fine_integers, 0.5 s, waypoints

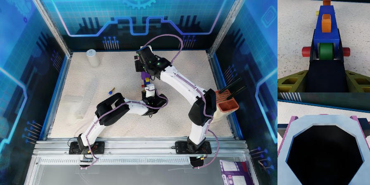R 421 -37 256, 73 12 -67, 18 -98 2, 73. L 360 -59 48, 92 11 -38, 13 -99 3, 40. Camera -164 -8 951, 49 1 -87, 0 -100 -2
42114,-3660,25592,-28056,-2679,-12457,7257,36027,-5897,4784,-25655,-1979,-17140,3967

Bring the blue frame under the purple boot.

42099,-3633,25574,-27997,-2647,-12531,6014,36177,-4590,5317,-24816,-2074,-17340,2656
